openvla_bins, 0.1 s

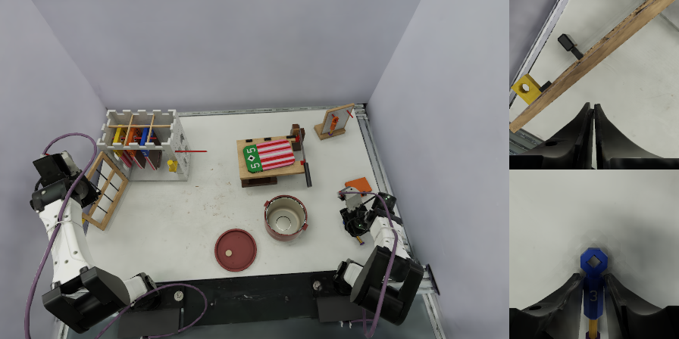R 343 201 1002, -21 5 98, 87 -44 21, 19. L -499 87 852, -35 1 94, 78 -54 30, 0. Camera 995, -1 -49 -87

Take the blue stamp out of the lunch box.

128 128 128 128 128 128 0 128 128 128 128 128 128 1
